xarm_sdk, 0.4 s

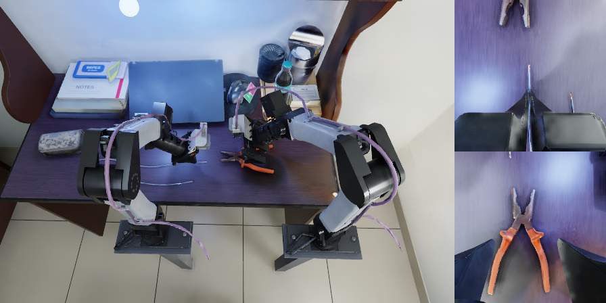R 273 -19 64, 2 71 -70, 100 4 7, 86. L 244 151 29, 4 -68 -74, -100 -7 1, 1. Camera -162 29 858, 47 1 -88, 3 -100 0
right.set_servo_cartesian([272.7, -19.3, 64.2, 174.1, -44.9, 96.4])
right.set_gripper_position(844)
left.set_servo_cartesian([243.7, 151.4, 29.5, 178.8, -42.7, -85.3])
left.set_gripper_position(10)

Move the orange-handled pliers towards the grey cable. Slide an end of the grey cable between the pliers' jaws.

right.set_servo_cartesian([253.4, -17.3, 51.1, 180.3, -47.3, 93.8])
right.set_gripper_position(850)
left.set_servo_cartesian([243.7, 151.4, 29.4, 178.8, -42.8, -85.3])
left.set_gripper_position(0)
